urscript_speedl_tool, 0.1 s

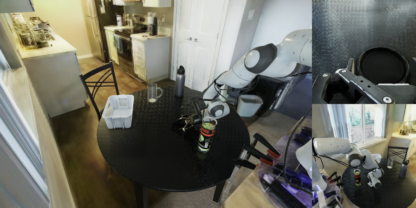R 145 736 837, -92 40 -4, -4 1 100, 87. Camera 752, 0 55 83, 100 1 0

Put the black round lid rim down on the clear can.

speedl(in_tool([0.004, -0.002, 0.020, 0.00, 0.00, 0.00]), a=5)
rq_move(1)
